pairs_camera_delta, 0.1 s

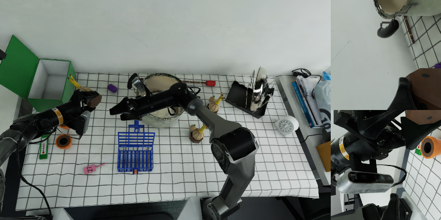R -160 14 720, -95 30 13, 22 28 94, 75. L -259 -33 754, 55 -37 75, -37 70 61, 58. Camera 864, 16 -45 -88

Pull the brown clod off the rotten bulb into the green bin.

R: position x=-5 y=-3 z=+4 rotation rx=-0.2 ry=+0.1 rz=+0.8 grip=-1 | L: position x=+23 y=+35 z=-13 rotation rx=+1.6 ry=+5.4 rz=+11.2 grip=-40
